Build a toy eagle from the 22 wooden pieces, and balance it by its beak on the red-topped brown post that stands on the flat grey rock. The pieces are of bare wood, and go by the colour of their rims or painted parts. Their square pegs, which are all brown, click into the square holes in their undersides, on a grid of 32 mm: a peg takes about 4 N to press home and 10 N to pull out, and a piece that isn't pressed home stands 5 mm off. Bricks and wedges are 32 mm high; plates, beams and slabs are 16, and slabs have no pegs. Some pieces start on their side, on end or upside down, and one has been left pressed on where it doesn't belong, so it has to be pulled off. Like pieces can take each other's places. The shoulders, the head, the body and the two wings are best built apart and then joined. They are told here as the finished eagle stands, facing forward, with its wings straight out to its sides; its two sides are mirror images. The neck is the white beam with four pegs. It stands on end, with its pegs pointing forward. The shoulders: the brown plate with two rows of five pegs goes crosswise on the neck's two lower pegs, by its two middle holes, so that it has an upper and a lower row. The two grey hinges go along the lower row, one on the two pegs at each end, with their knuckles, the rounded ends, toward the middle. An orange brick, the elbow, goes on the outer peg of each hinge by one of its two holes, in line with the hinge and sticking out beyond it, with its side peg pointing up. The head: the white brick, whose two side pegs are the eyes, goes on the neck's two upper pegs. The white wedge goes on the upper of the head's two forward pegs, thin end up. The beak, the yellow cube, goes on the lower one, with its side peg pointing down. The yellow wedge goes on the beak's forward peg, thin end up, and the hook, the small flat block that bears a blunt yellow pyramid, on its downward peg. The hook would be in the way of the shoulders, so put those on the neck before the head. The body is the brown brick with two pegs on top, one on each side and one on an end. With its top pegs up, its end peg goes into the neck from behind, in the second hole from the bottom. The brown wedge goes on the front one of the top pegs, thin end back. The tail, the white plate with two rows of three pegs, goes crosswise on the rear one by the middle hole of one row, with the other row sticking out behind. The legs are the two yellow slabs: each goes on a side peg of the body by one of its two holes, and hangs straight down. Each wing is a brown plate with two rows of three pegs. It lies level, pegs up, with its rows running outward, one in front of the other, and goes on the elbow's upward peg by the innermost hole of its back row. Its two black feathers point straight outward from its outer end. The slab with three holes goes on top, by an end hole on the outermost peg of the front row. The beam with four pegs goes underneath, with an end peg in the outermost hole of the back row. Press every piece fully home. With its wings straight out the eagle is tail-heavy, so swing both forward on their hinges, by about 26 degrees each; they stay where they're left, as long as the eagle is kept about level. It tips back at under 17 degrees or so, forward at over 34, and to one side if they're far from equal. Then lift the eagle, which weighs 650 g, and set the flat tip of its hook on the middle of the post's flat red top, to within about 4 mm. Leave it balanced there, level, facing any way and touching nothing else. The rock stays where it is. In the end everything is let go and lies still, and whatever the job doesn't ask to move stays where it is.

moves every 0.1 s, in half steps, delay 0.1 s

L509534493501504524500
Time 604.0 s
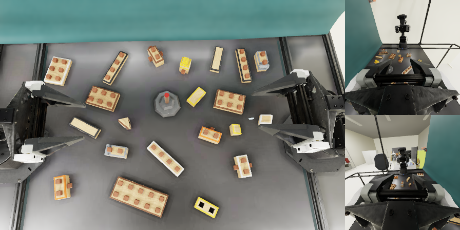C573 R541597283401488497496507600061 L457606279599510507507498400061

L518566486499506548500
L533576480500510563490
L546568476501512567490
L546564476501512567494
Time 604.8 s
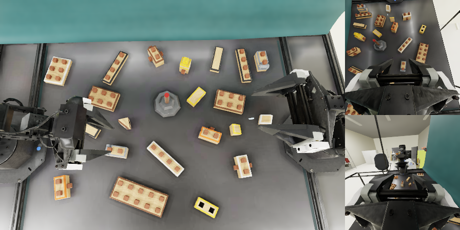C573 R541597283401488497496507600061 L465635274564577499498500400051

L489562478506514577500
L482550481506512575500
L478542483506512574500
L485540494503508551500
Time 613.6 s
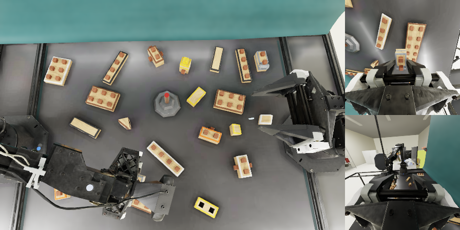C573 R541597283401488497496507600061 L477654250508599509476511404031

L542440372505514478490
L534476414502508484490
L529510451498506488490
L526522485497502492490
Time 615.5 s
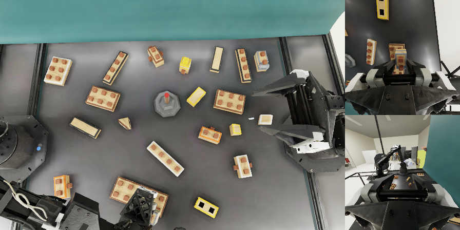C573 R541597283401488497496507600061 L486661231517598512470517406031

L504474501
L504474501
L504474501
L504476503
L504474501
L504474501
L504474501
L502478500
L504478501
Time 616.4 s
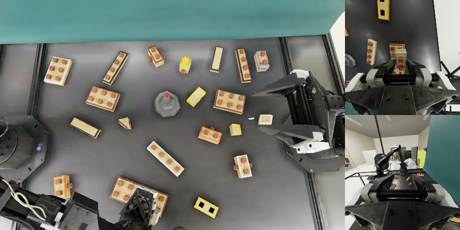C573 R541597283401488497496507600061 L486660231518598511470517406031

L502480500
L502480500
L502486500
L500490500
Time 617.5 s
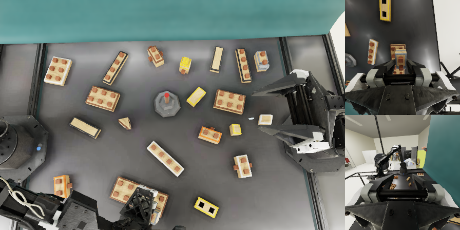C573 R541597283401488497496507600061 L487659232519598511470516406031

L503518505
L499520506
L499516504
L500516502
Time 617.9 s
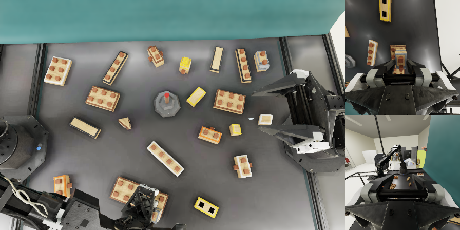C573 R541597283401488497496507600061 L487661232520597511471516406031

L500514502
L498514502
L500512500
L498514502
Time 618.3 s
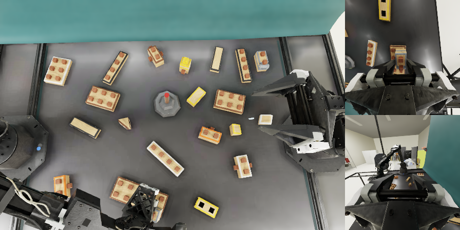C573 R541597283401488497496507600061 L488663232520597511470516406031

L500510502
L498512500
L498514502
L498512500
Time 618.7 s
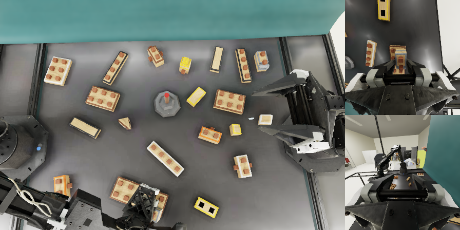C573 R541597283401488497496507600061 L488664232520597511470516406031

L498510502
L498512502
L498512500
L500512502
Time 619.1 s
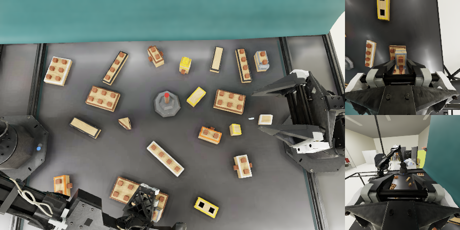C573 R541597283401488497496507600061 L488664232520597511470516406031

L498514502
L500512502
L498512502
L498512502
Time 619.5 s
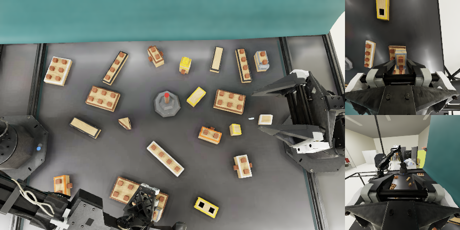C573 R541597283401488497496507600061 L488665232520597511471516406031

L500500500
hold
L498500502
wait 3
L503500506500498498490
L506506515500496498490
L505510519
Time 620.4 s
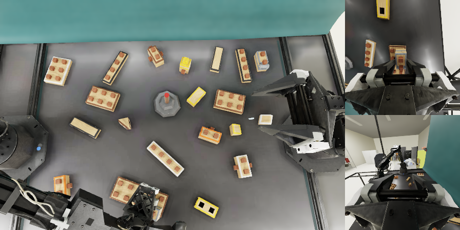C573 R541597283401488497496507600061 L488665233520597511471517406031

L505508519
L505508521
L504506513
L503510505
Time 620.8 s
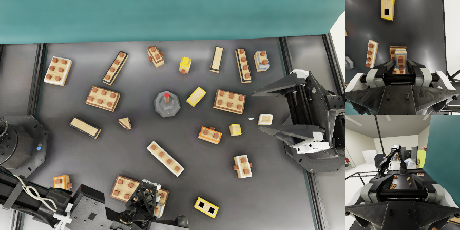C573 R541597283401488497496507600061 L489665235520597511473516405031

L503512494
L505510495
L507510493
L507508493
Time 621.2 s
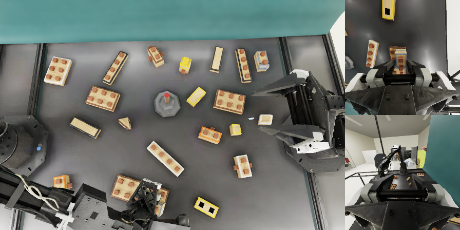C573 R541597283401488497496507600061 L489666235520597511473516405031

L507504493498502502490
L506504497497502508490
L506506497494502511490
L508504497492502513490
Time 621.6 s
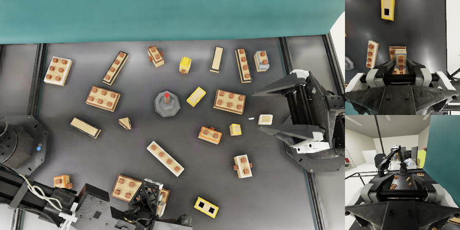C573 R541597283401488497496507600061 L490666235517598511472515405031

L505506497492502515490
L507502495490502517490
L505506497492502517490
L505508495492500517490
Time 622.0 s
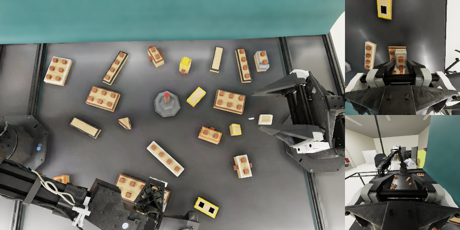C573 R541597283401488497496507600061 L490667236507600506470508405031

L505506495492500515490
L503506492492502511490
L499506492495502509490
L497506490497502506490
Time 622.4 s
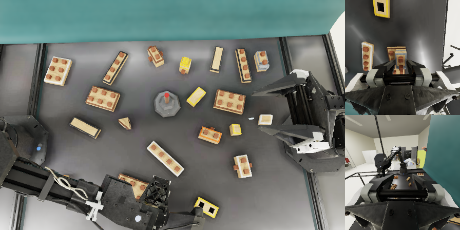C573 R541597283401488497496507600061 L490667236499600502470502405031

L498504488
L495506489
L497504490
L497504490
L500500488
L500500500500500500490
L500500500
hold
hold
hold
L499498496
hold
hold
L501498496
hold
L502496498
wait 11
L500504500
L500504498
L496512497
L496516499500500502490
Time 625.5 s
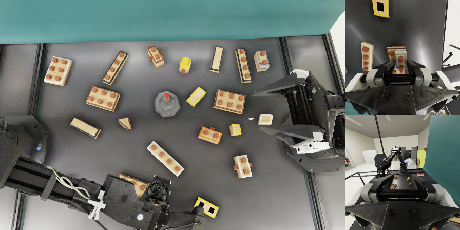C573 R541597283401488497496507600061 L491667236498600501470501405031

L494522503
L491528505503500506490
L487532504503500506490
L485534504503500508490
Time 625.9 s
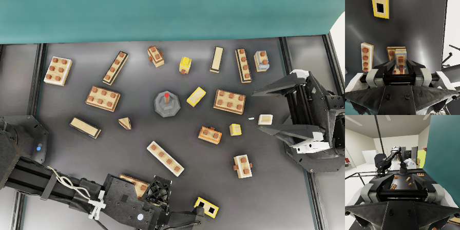C573 R541597283401488497496507600061 L491667235499600501470500405031

L487530506499498508490
L487528506495500507490
L485528506499500504490
L483528504504500499490
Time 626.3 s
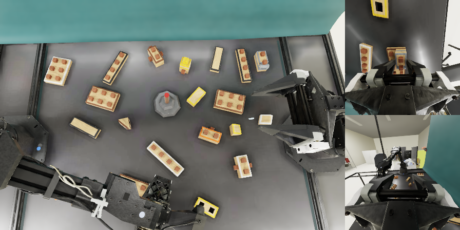C573 R541597283401488497496507600061 L491668236498600499470499405031

L483534504512500504490
L483534508515498510490
L481540507512500518490
L483540506505500523490
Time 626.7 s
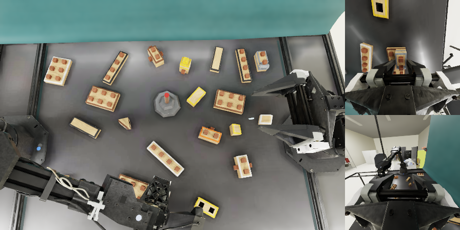C573 R541597283401488497496507600061 L491668235499600502470502405031

L481542507502500518490
L477546509498500512490
L476550511503500508490
L500500500500500500490
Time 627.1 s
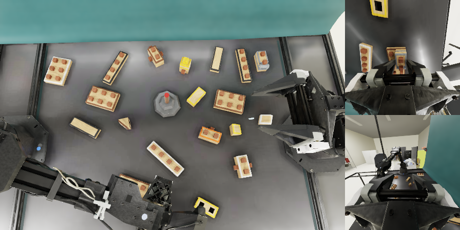C573 R541597283401488497496507600061 L491669235496600501470500405031

hold
L498506500
L498506500
L498506500500500500520
L496508499500500502520
L498508502500500502517
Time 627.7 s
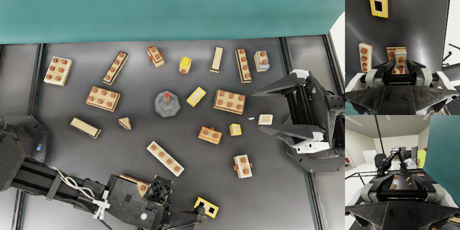C573 R541597283401488497496507600061 L491668235496600501470499405040

L496508499
L498506502
L495510503
L497506504
R494518511524506489500 L499476504
R487534522549512478500 L498446502
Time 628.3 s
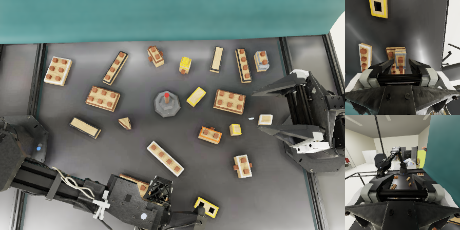C573 R541598283401489497496503600061 L490668235495600501469499405049

R479544548563520470490 L498396498
R477544565563524466490 L500352498
R479544578562524462494 L491358493
R483542580560522460500 L481384491
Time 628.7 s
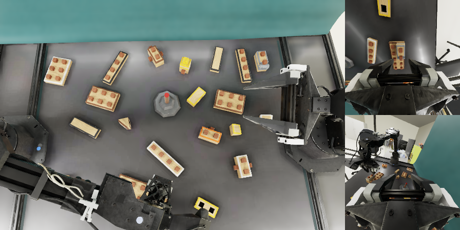C573 R538607293401509508504462593051 L489650236494600501469499405050

R491544583559518456500 L491432491
R496540586557518455500 L503466490
R504538589553514453500 L511498493
R510540592551510450500 L513518496
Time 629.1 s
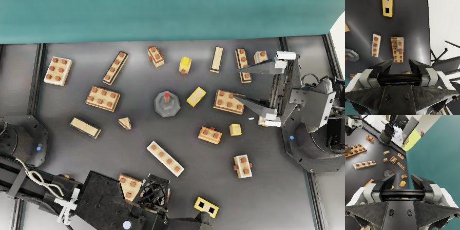C573 R537615307408530526497430571051 L489642235495600501470499405050

R518540591544508447500 L510528499
R524542590537506449500 L508528501
R530540589529504449500 L503524505
R536540590527504447500 L501522506
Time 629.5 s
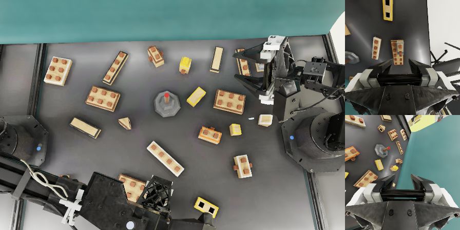C573 R541623321421548538473417549051 L491644235497600500469499405050

R547542587526498441500 L499520508
R557546583527492435500 L497516508
R568548578521486432500 L497514506
R576546577518482430500 L497512506
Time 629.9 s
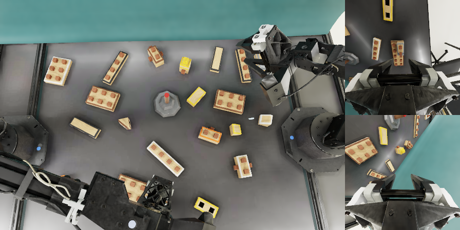C573 R549632335442567545440427532051 L491646235497600500469499405050

R588546568509478431500 L497512508
R594546563504474430500 L497512506
R600542552493470432500 L497512506
R607540545487466434500 L497512506
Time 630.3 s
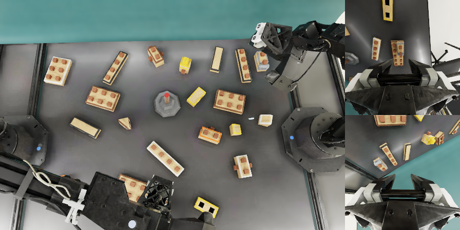C573 R565642347469585542409460513051 L491646235497600500469499405050

R607536533480464443500 L497512506
R606534525477466448500 L497512506
R569540511480478467500 L497512506
R534546503488488482500 L497512506
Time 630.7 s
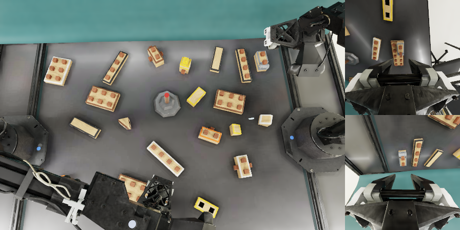C573 R582649353493596528400494493051 L491646235497600500469499405050

R506544499495494493500 L497512506
R497540495 L499510506
R495536491 L497512506
R493530489 L497510504
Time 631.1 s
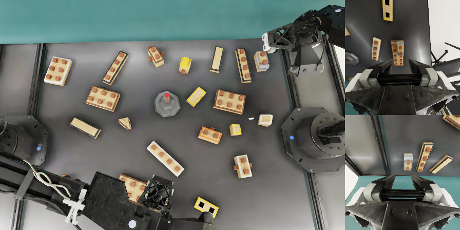C573 R584657355496597525401499489051 L491646235497600500469499405050

R493522489 L497512506
R495518489 L497510506
R499510490 L497510504
R499504490 L497512506
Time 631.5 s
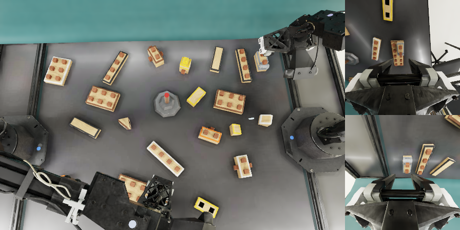C573 R583660354496597525401499489051 L491646235497600500469499405050

R499502490 L497512508
R501504490 L497510504
R501502492 L497512506
R501500492 L497508504
R501502490 L497512506
R501500492 L497510506
R501500490 L497508506
R503500490 L497512504
R501502490 L497512506
R501500492 L495512503
R501500492 L497508504
R501500490 L497512506
R503500492 L497508504
R501500490 L497512506
R501500492 L497510504
R501500490 L497510504
R501500492 L497510506
R501500490 L497510504
R501500492 L497510504
R501500490 L497510506
R503500490 L497512504
R501500490 L497510504
R501500492 L497510506
R494504483 L497508506
R487506476 L497510504
R488512472496500497500 L497512506
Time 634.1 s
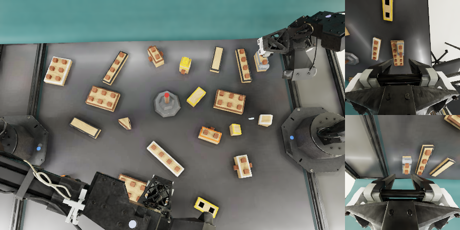C573 R582661354497597525401499489051 L491646235497600500469499405050

R487514476 L499510506
R494528485 L497510506
R497538494 L497510504
R500538498 L497512506
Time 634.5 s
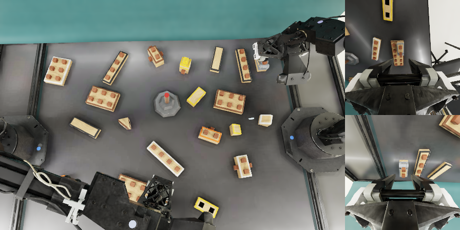C573 R580664352497597524401500489051 L491646235497600500469499405050

R500538498 L497510508
R503530496 L497510504
R505524495 L497512506
R505518495 L497508504
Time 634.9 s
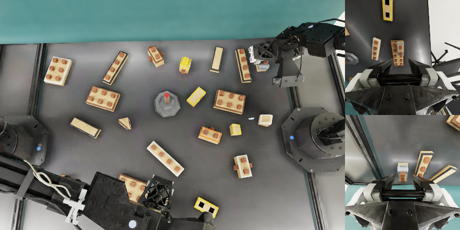C573 R579670353497597524401500489051 L491646235497600500469499405050

R507512493 L497510506
R505506493 L497510504
R507502493 L497510506
R507502491498502500460 L497512506
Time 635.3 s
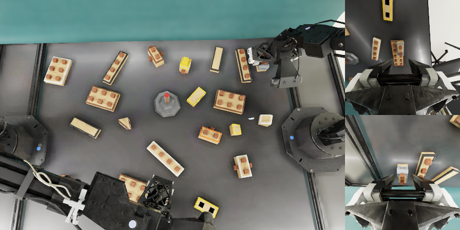C573 R579672353497597524401500488051 L491646235497600500469499405050

R507502491498502500460 L499508506
R508502489496502499463 L497508508
R505502493498502500470 L497510506
R505500491498502500471 L497510506
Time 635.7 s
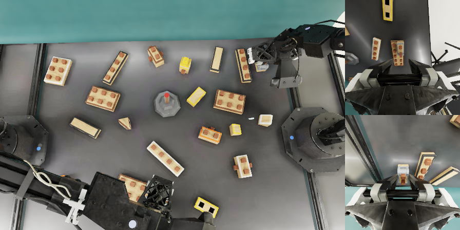C573 R579672353497597524401500488030 L491646235497600500469499405050

R507500493498502500471 L497512506
R507502491 L497510506
R507502491 L497512506
R507502491 L499508506
R507502493 L497508504
R505500493 L497512506
R507502491 L497510506
R507500493 L497510504
R507502491 L497510506
R507502491 L497510504
R507502493 L497510506
R507502491 L499510506
R507500493 L497512506
R507502491 L497512506
R507502491 L497508504
R507502491 L497508506
R507500493 L496510501
R507500493 L497508506
R505500493 L497512508
R505500493 L499508506
R507502491 L501506504
R505500493 L498506500
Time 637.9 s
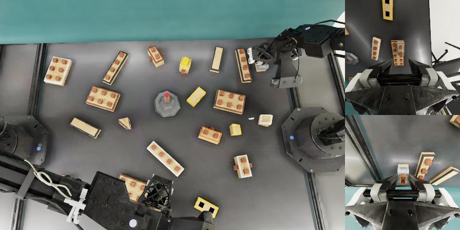C573 R579672353497597524401500489030 L491647235496600500470499405050

R507502491 L500504502
R507500493 L498506502
R507500493 L500504502
R507502493 L498506500
R507502493 L498504500
R507502491
R507502491
R507500493 L498504500
R507502491
R507500493
R497476494 L482492487502504500500
R486448498498498500490 L463486475502508500500
R436428509498488502490 L428464450500518498500
R392420520499480504490 L403448430499524496500
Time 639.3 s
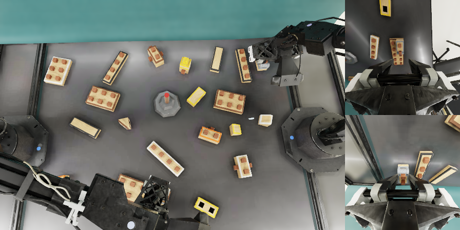C573 R577668353498597522401500488030 L487648234494600502467500405050

R361428513497474504490 L383442427497528495500
R352444502495472503490 L374446434499530496500
R350452490495472503490 L368452446498530498500
R352456478495472503490 L365458457498530498500
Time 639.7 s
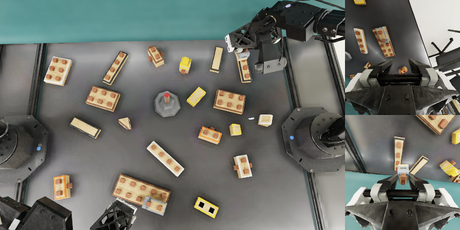C573 R554658356493598520404498474030 L467640223495600503452500412050

R353454466497472504490 L358468473498530500500
R355456452495472503490 L357472483498532500500
R359456440495472503490 L355480494498532498500
R362454431495474503490 L356488505498532500500
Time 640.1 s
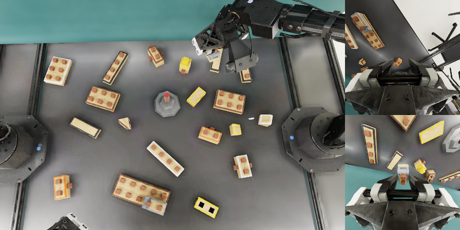C573 R529653350489598515410497457030 L443634218496600503436500423050

R368454419495472505490 L369494512500532500500
R373456408493472505490 L384500521500528500500
R382454401493474505490 L416518521502520500500
R387456394494472503490 L447530517502514500500
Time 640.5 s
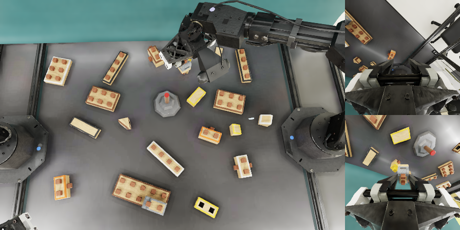C573 R505649336486599510418494443030 L421633221497600503423500436050

R395456383493472505490 L480538511502506502500
R402454376493472505490 L497538508
R413454369495472505490 L503534505
R422456362493472505490 L505530505
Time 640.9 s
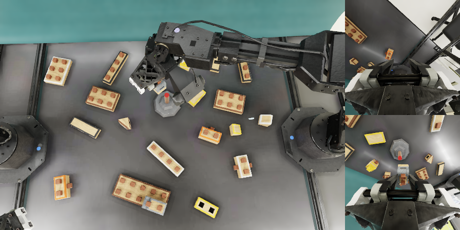C573 R485646314485599503430492429030 L417639223498600503421500439050

R431458355493472505490 L505524505
R439456352494472503490 L503520505
R452460350492472503490 L502514502
R460458347492472503490 L500512502
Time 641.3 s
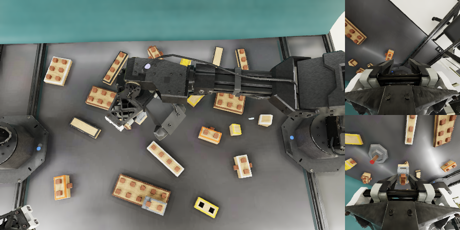C573 R475645293486599498442490419030 L418641223498600502421500439050

R471456345492472503490 L502508500
R481458342492472503490 L500508502
R491464347493474505490 L502508502
R498474350492474503490 L502508500
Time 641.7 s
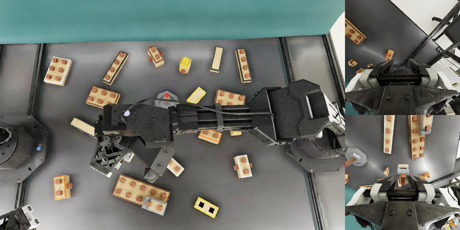C573 R469644267488599491457487411030 L418641223498600503421500439050

R495498390494482503490 L500508500
R490528428495490503490 L500506500
R489530462497498506490 L500506500
R491518481497500508490 L500508500
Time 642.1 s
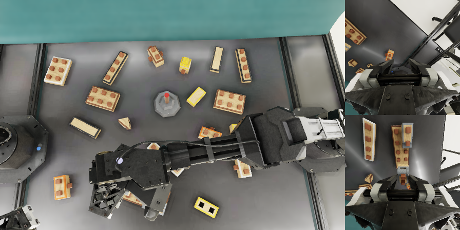C573 R468652248490599488467485407030 L418641223498600503421500439050

R498508486 L498506500
R502500484 L500506500
R506490485 L500506500
R504482486 L500504502
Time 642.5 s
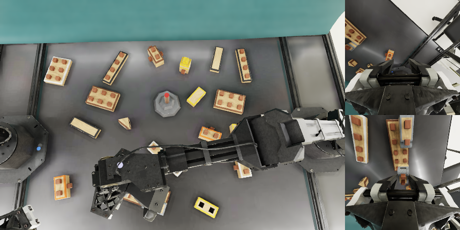C573 R467658247488599488466485407030 L418642224497600503421500439050

R506476489 L500504502
R505468491 L500506502
R505468493 L502504500
R503468492 L500504500
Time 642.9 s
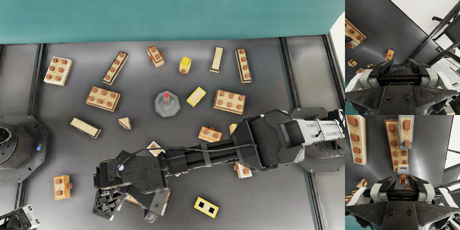C573 R467660246489599488467485407030 L418642224497600503421500439050

R503466490
R505466491 L500504500
R503462492 L500504502
R503462492 L500506500
R503462492 L500506500
R503462490 L500504500
R505464491
R503464494 L502504502
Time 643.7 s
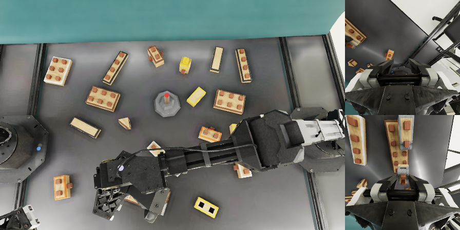C573 R467661246489599488466485407030 L418642224497600503421500439050

R503462492
R501462494 L500506502
R501462496 L500504500
R503464496
R501464494 L500506502
R501462494
R501464494
R501462494
R501462494 L500504500
R501464494
R501462494
